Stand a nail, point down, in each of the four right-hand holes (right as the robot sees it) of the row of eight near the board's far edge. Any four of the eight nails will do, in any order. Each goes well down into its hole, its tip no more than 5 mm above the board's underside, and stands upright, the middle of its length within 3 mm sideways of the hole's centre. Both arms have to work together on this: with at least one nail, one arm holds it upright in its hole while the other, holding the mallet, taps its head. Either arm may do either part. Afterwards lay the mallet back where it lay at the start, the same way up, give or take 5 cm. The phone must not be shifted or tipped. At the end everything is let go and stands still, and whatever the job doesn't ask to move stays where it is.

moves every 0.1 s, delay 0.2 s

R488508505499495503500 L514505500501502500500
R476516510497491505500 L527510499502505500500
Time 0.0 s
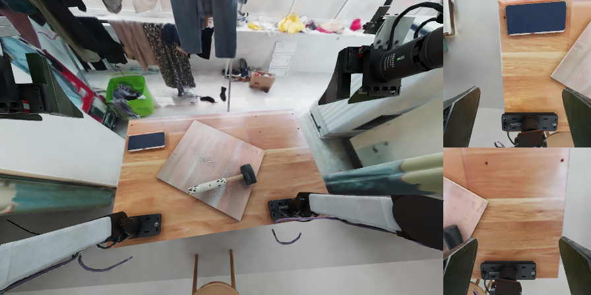C567 R580568315493587548599502511087 L405568296496588548599499510087

R467522514496487507500 L537512498503506499500
R460524518497485509500 L540507498506506499500
R459524519497484511500 L539504499507504500500
R458522519498484511500 L538506500507503500500
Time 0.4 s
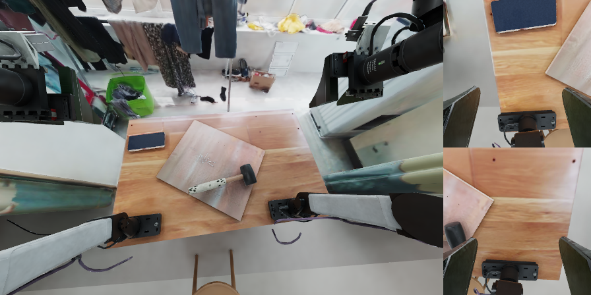C567 R573575318486589543598506519087 L415574295501589547600498501087

R457521520499483511500 L538508501506503499500
R456522519498483511500 L536508501506502499500
R457521518498483512500 L536507502507502499500
R456522518498482512500 L537507502507502498500
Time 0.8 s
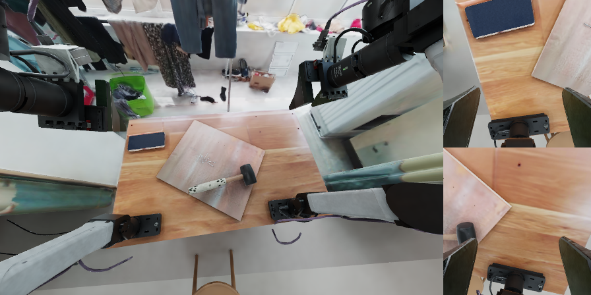C567 R563582322475590537594514530087 L427578295504587548600499493087

R456522517498482512500 L537507502507502498500
R455522515498482512500 L537506502507502498500
R455522515497482512500 L537506503507502498500
R455522514497482512500 L538506503507502498500
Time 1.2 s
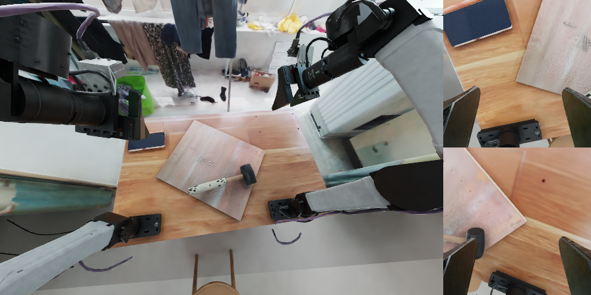C567 R552590328463588528588524542087 L441583294508586550599499485087

R456521514497482512500 L537506503507502498500
R455517515498481513500 L538508503507502498500
R455513517499481514500 L538510504506502498500
R455512517500482514500 L539511505505502498500
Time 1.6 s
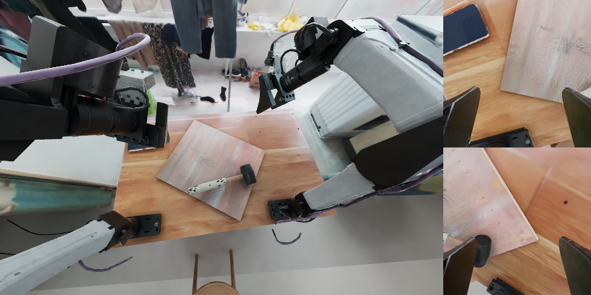C567 R540601332451586514577535553087 L455587293513584553597499476087

R454513515499482514500 L540512506505503498500
R454514513498482514500 L541513506505503498500
R454514513498482514500 L540513505505503498500
R455515511497482514500 L541512505505503498500
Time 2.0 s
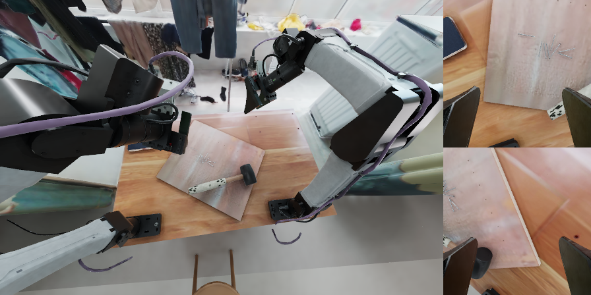C567 R528608338442582504565543563087 L468591293518582554595500469087

R456515508495482513500 L541512505505503498500
R459513505495483513500 L538511505505503498500
R470508496494486510500 L528508505504501498500
R482501488493490508500 L523506505503501498500
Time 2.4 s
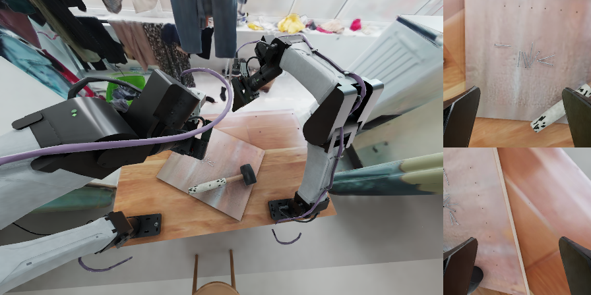C567 R516616347435576496551548572087 L481596292522580555593500462087

R490494485494494506500 L521505504503500499500
R493492486495495505500 L521505503503501499500
R493493487495496504500 L519504503503501499500
R494494488495497504500 L516501504503500498500
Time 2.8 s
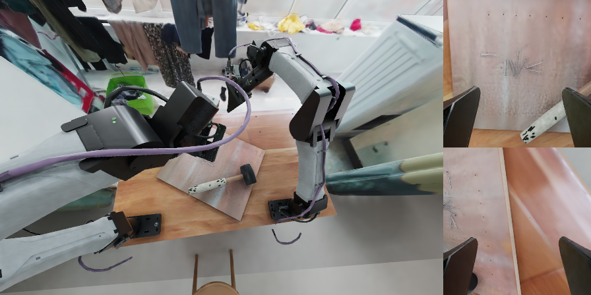C567 R513618347433573491545550574087 L486598293524579556592500460087

R493494489495497504500 L514500504503500498500
R494496491496497503500 L513500503
R495498493497498502500 L513500503
R497501495 L513500503502500499500
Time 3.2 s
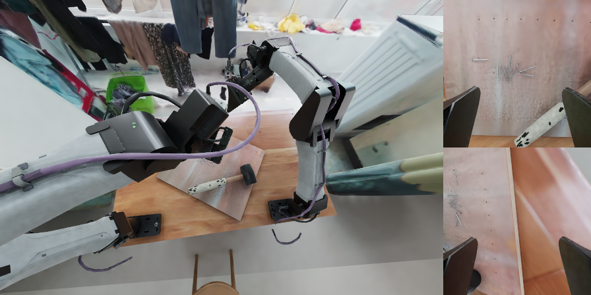C567 R512616345431572488543553573087 L491600293526579556591501458087

R499503497 L512499503
R501503499 L510496504502500498500
R501503500 L508494504503499498500
R502503500 L506493505503499498500
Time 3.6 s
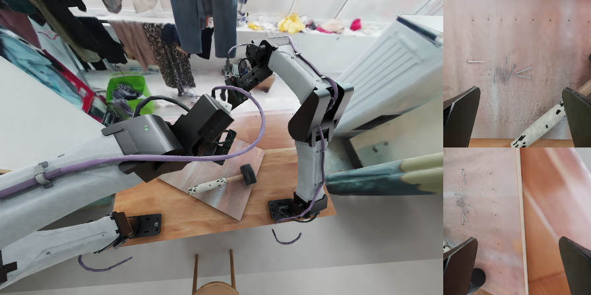C567 R511615344430570486540555573087 L493602292526579556590501457087

R501503500 L506493504502499498500
R501502500 L505494504502499498500
R501502500 L505494504
R501502500 L505494503
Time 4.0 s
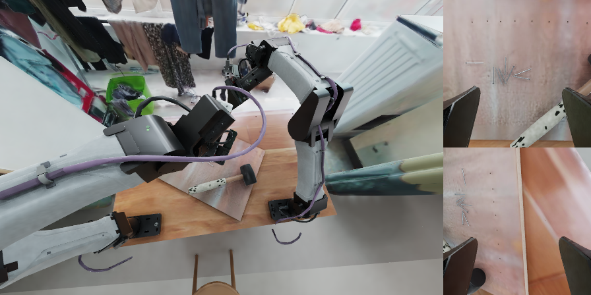C567 R511615344430570486540555573087 L493602293526579556590501457087

R501502500 L504494503
L503496502
L501498501
R501499502
R500498502
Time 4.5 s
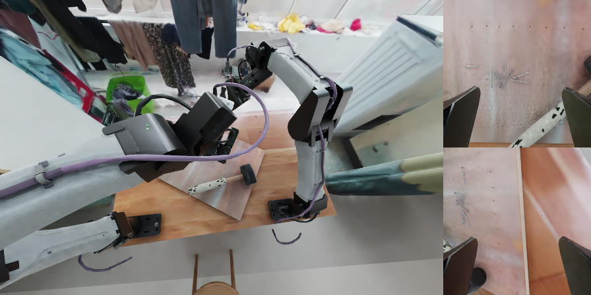C567 R511616343431570485541556572087 L494600293527577558590501457087

R500499502
R500498502 L500504499499507504460
R501498503 L500508498498514508460
R501499502 L501512496498521512460
R500499502 L500515494496525514461
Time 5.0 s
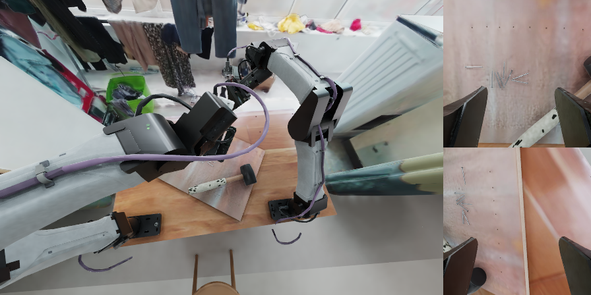C567 R511616343431570485541556572087 L495601294527577558590502456060

R500499502 L499516492495527515468
R501499502 L497517491495528516487
R501499502 L495518488494529516500
R501498501 L494519487494529517500
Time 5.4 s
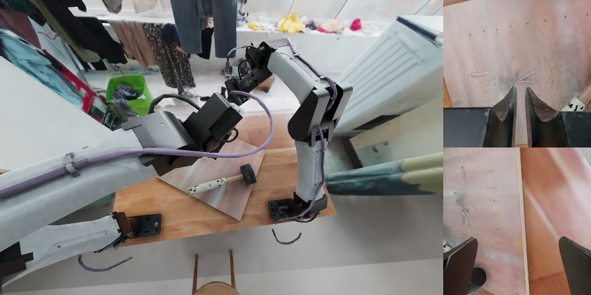C567 R511616343431570485541556572087 L496604294528581552579511440009

R501499501 L494519487493530517500
R501499502 L494519488493530517500
L494520487493529517500
L493521486493529517500
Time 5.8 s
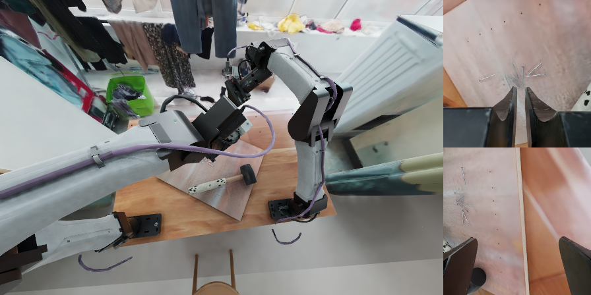C567 R511616343431570485541556572087 L497608293528586543560520422008

L492521486493529517500
L493520484492530517500
L494520483492530517500
L494520483492530517500
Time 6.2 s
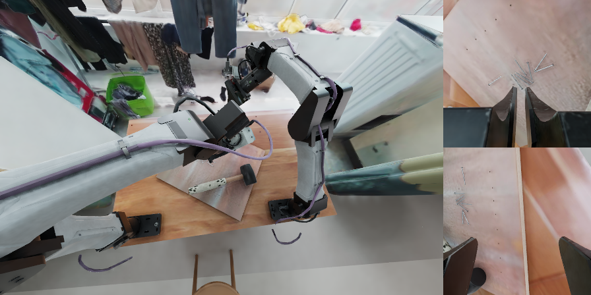C567 R511616343431570485541556572087 L496613292524591535537525410008

L493521483492529517500
L492521484491529517500
R499498501 L491521484491529517500
R499498501 L490521483491529517500
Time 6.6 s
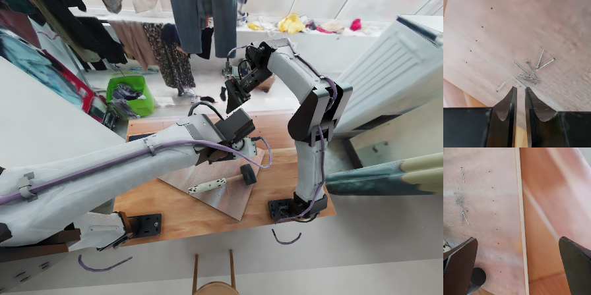C567 R511616343431571485541556572087 L497618291519594527510526404008

L490521483491529518500
L490520483491529518500
L490520484491529518500
L488519485491528519500
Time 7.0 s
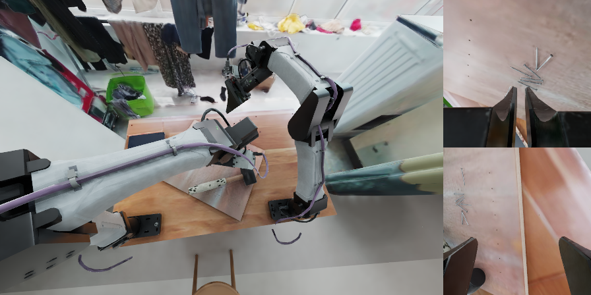C567 R511616344431570486541555573087 L497624290511597521482523404008

L487519486492528520500
L486518487492527520500
L484513488493521516500
L483511490494514513500
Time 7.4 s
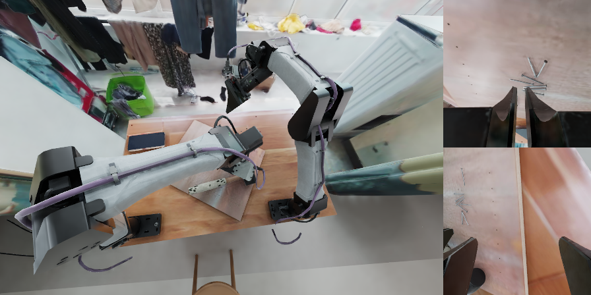C567 R511616344431570486541555573087 L499630288502599515453514413008

L483509491495509510500
L483512490495506509500
L483515489494505509500
L483518489494504509500
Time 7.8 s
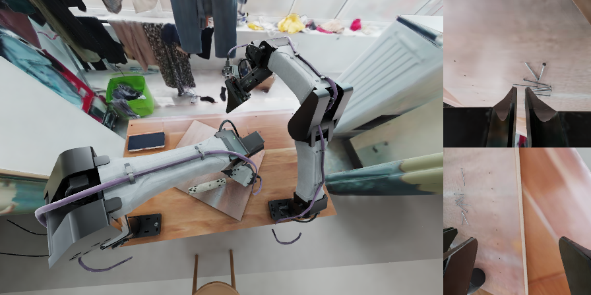C567 R511616344431570486541555573087 L499631288499599515445512417008

L483520489494504509500
L483518489494504508500
L484515489495503508500
L484512489495503507500
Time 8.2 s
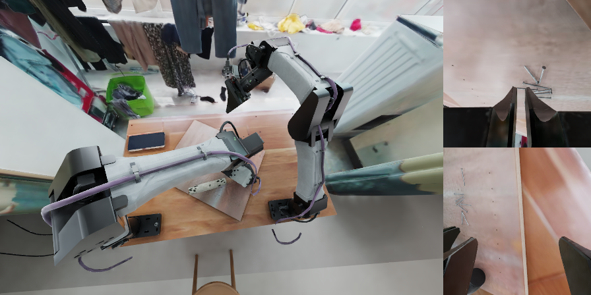C567 R511616344430570486541555573087 L498634288498599514444511418008

L484511489495503507500
L484511489495503508500
L484510489495503508500
L486508490495502507500
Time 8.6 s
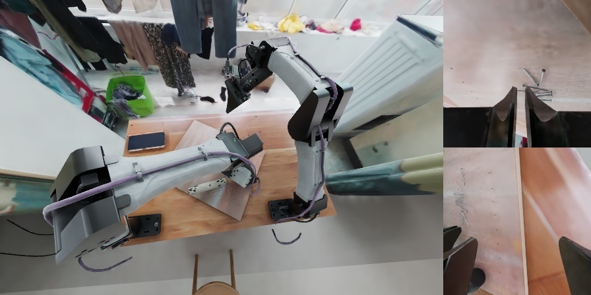C567 R511616344430570486541555573087 L498634287498599514443511418008

L487506492496501506500
L490503494497501504500
L493501496497500503500
L497500497
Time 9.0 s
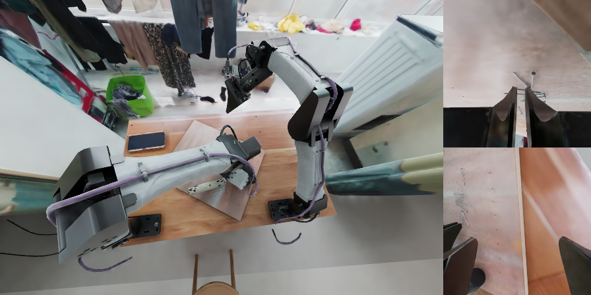C567 R511616344431570486541555573087 L496636286493599512441506419008

hold
hold
L502498501
L503498502
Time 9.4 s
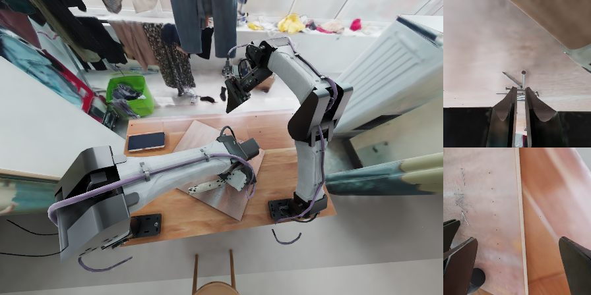C567 R511616344431570486541555573087 L494637285490599510441502420008

L503498502
L503498502
L503498501
L503498501
L502499500
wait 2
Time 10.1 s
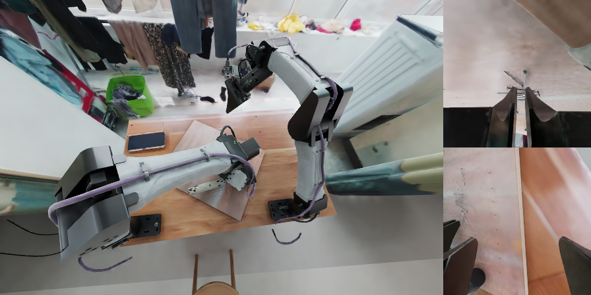C567 R511616344431570486541555573087 L494637285491599510441503420008

hold
L500504499500500501500
L499508498499500502500
L498510498
L498511498499501503500
L498510498499501502500
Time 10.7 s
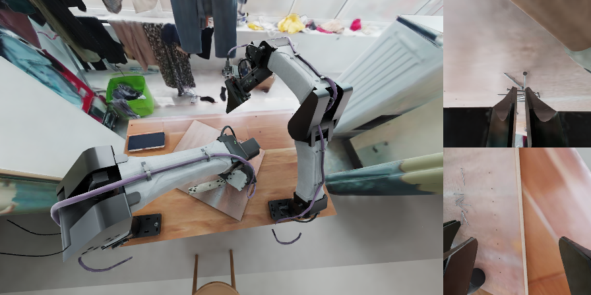C567 R511616344431570486541555573087 L494637285490599510441502420008

L498511498499500503500
L498511498
L499509498
L500505499
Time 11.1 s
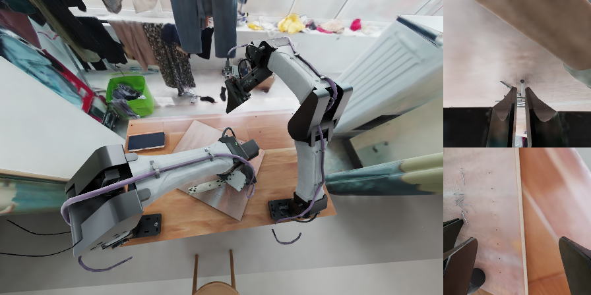C567 R511616344431570486541555573087 L494640284488599508441499420008

L500503499
L500503499
L500503499
L500503499
L500503499
L500503499
L500503499
L499502499
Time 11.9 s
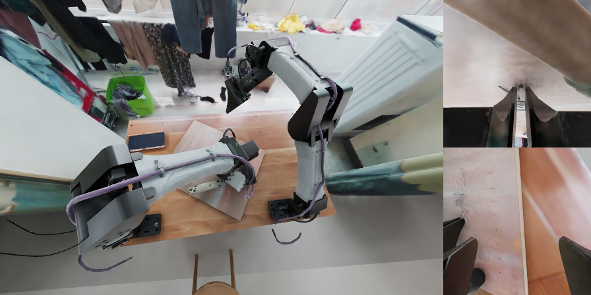C567 R511616344431570486541555573087 L494641284487599508441498420008

L498502500
L499502500
L499502500
L499502500
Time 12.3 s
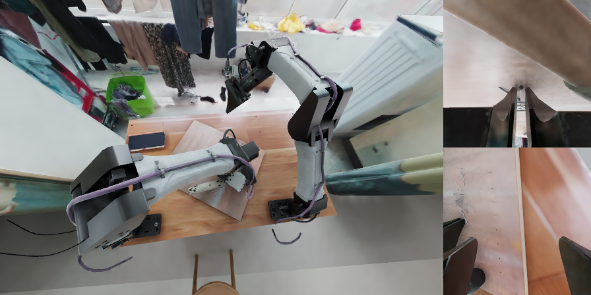C567 R511616344431570486541555573087 L494641284487599508441499420008

L499502500499500500492
L499502500499500500492
hold
L502501501
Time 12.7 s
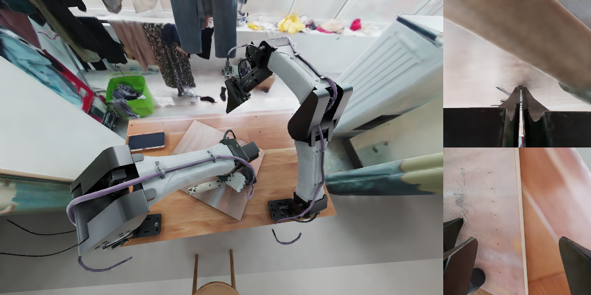C567 R511616344431570486541555573087 L493641283486599508441498419001

L503497501500501498500
L504493502501501497500
L506486503502501495500
L507478504503501493500
L507479504503501493500
L507479504503501493500
L506479503502501494500
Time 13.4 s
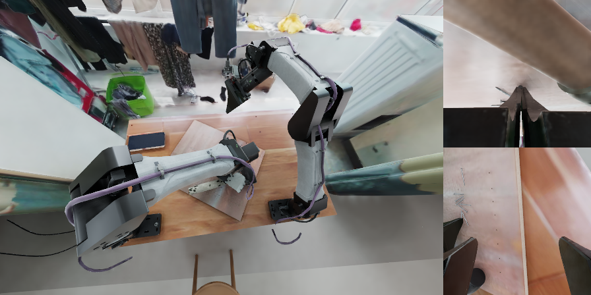C567 R511616344431570486541555573087 L493641283487599509441499420001

L505479503502501495500
L505479503502501496500
L505479503502501496500
L504481503502501496500
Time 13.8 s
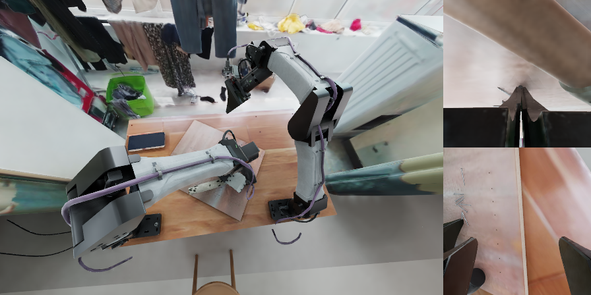C567 R511616344431570486541555573087 L494641283488599509441500420001

L503486503
L501492502
L499497501
L498499500
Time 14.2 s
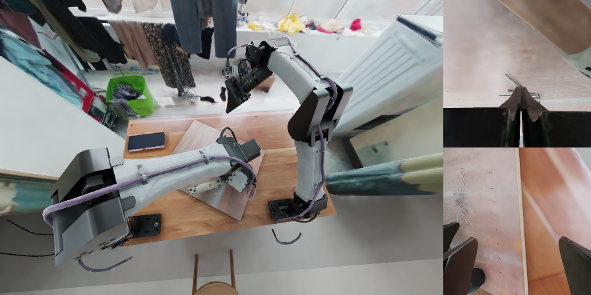C567 R511616344431570486541555573087 L496636284493599511440505420001

L498500500
hold
hold
hold
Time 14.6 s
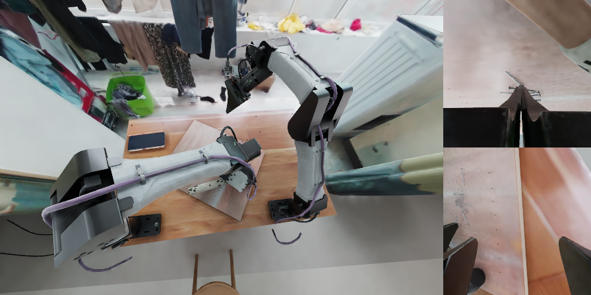C567 R511616344431570486541555573087 L495636284493599511440504420001

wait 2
L501497501500497493500
L502492502501495485500
L505488502501492478500
L511486503501491474500
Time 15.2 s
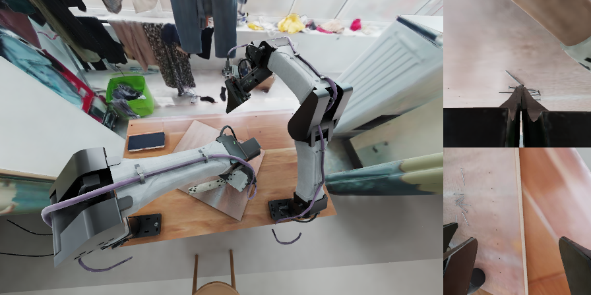C567 R511616344431570486541555573087 L495635284495599510441505419001

L520488504500491471500
L523493504499491471500
L525495503498491470500
L528494504497491470500
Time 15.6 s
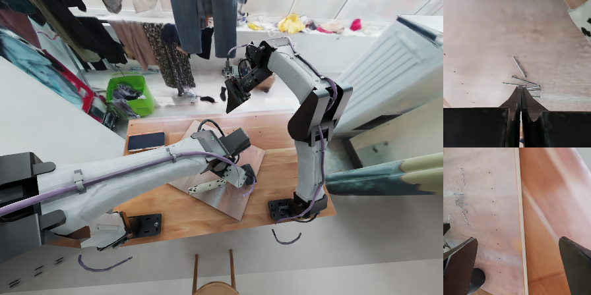C567 R511616344431570486541555573087 L495630285515598511449517415001

L533492505497491468500
L536490506497491468500
L538490506496491468500
L540489507496491467500
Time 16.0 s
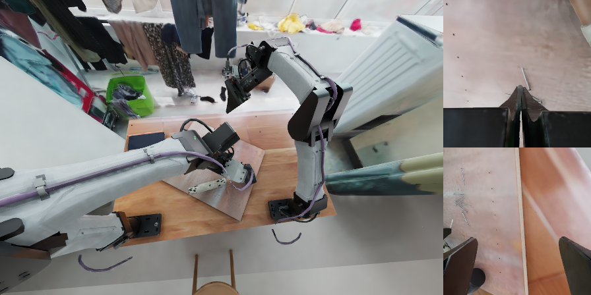C567 R511616344431570486541555573087 L498629286537593509462524411001

L541488508495491467500
L542487508495491466500
L544484509494492466500
L545483510494492466500
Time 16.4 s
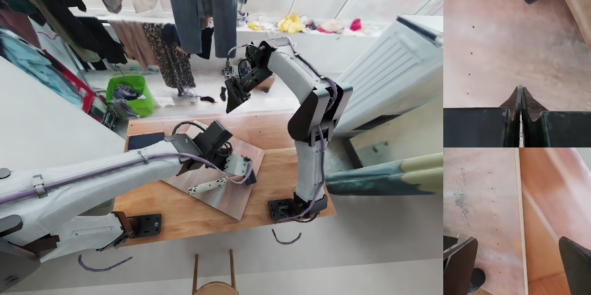C567 R511616344431570486541555573087 L505629287557582509478526406001

L546482511494492466500
L545486510493492467500
L543491510491492468500
L541492510491491468500
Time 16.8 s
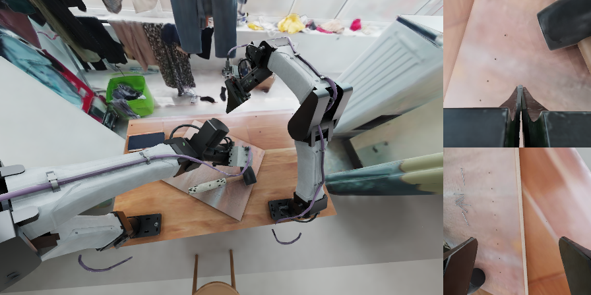C567 R511616344431570486541555573087 L517625290578562511495524403001

L538489511491491468500
L536484511492491467500
L531482511493491467500
L527481510493491467500
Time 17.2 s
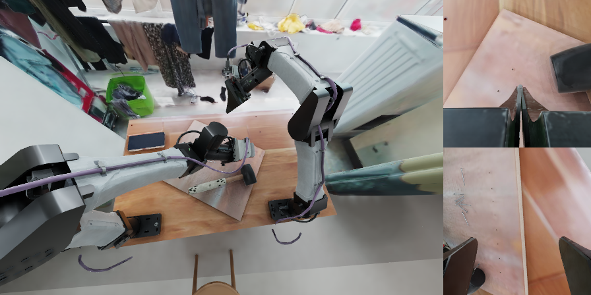C567 R511616344431570486541555573087 L525627292588546514508514401001

L520489507496493473500
L514494505499496479500
L509498503501497485500
L506499503502498488500
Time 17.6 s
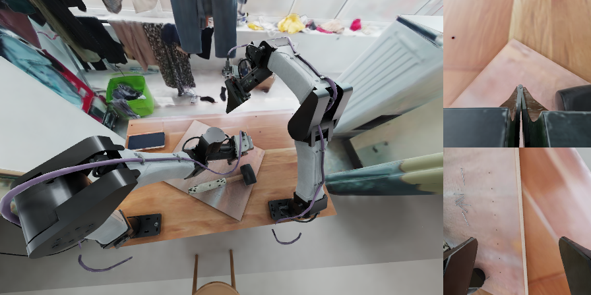C567 R511616344431570486541555573087 L532627295595526520520502402001

L505501502502498490500
L502504502502498493500
L499505502501498494500
L498505503501498495500
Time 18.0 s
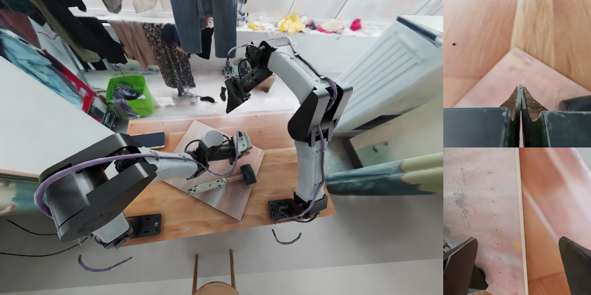C567 R511616344431570486541555573087 L533628296596520521521501402001

L497505503501498496500
L497505502501498496500
L498503500501499496500
L499503499501499496500
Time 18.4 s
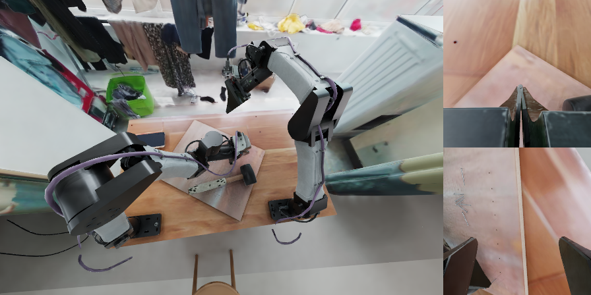C567 R511616344431570486541555573087 L533629297596520521522501402001

L499503499501499496500
L499503499501499496500
L499503499501499496500
L499501499501499496500
L501495501502499496500
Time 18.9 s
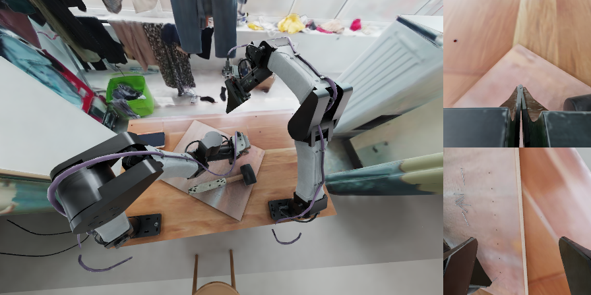C567 R511616344431570486541555573087 L532630297596520521522500402001

L502490503503499496500
L503490503503499496500
L502493502502499498500
L501497501
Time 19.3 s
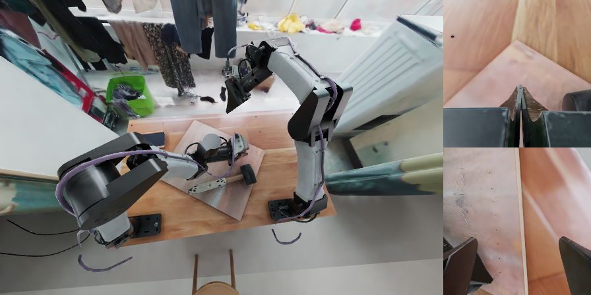C567 R511616344431570486541555573087 L532631296596518522522500402001

hold
hold
hold
hold
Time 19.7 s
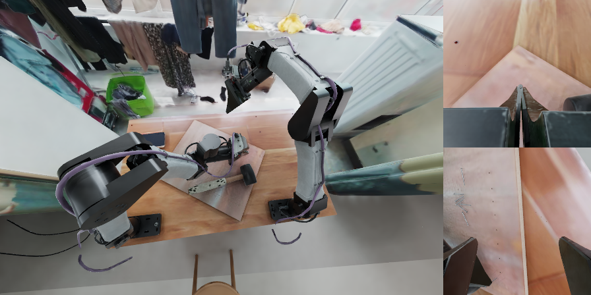C567 R511616344431570486541555573087 L532630297596516522523500403001

hold
L499503500
L497506501499500501500
L497508501
L497509500499500502500
L497508500
L497506501
L498506501
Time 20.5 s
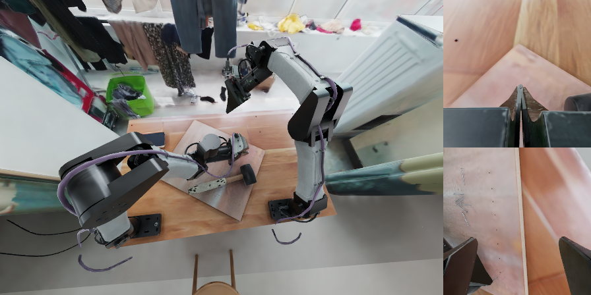C567 R511616344431570486541555573087 L532630297596517523523500403001

L498506501
L498506501
L498505501
L498504501
L498503501
L499503500
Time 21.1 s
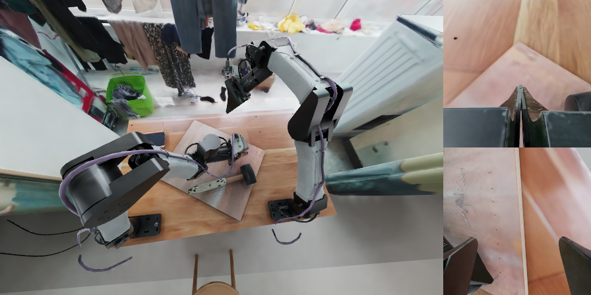C567 R511616344431570486541555573087 L532631297596517523523500403001

L499502500
hold
hold
hold
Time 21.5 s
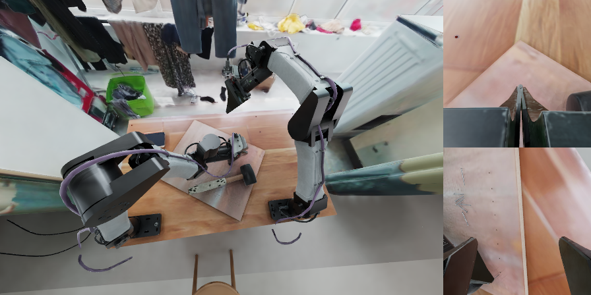C567 R511616344431570486541555573087 L532632297596518523523500403001

L499503499
L499503499
L499504499499500501500
L500504499
L500504500
L501506500
L501506500499500501500
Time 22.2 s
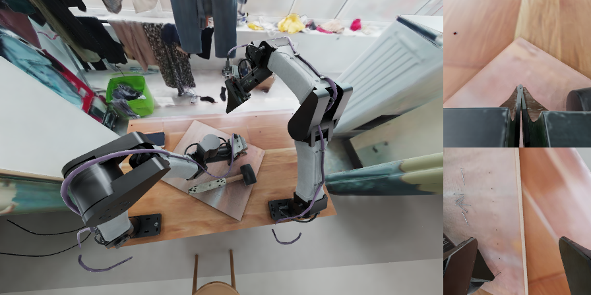C567 R511616344431570486541555573087 L531633297596519523523499403001

L501507500
L501506500
L501505500
L501504500
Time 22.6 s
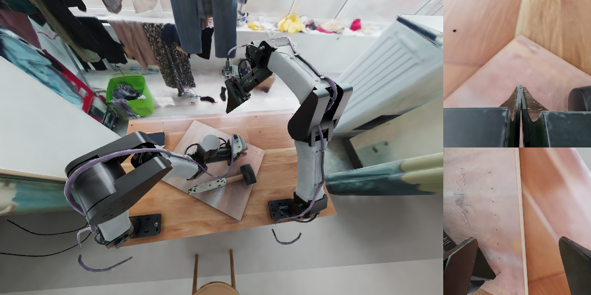C567 R511616344431570486541555573087 L531634297595519523524500403001

L501503500
L501503500
L501503500
L501503500
L501503500
L501502500
hold
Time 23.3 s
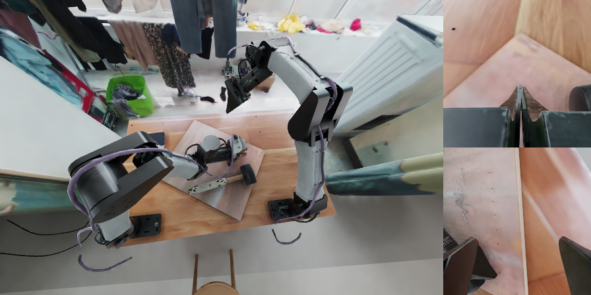C567 R511616344431570486541555573087 L531635297595520523524499403001

hold
hold
hold
L501496500500500500514
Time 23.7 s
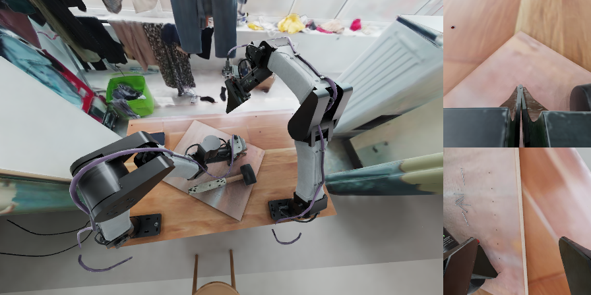C567 R511616344431570486541555573087 L531635297595520523524499403001

L501494500500500499514
L494488499499499499511
L487480498499497497500
L484477497494492497500
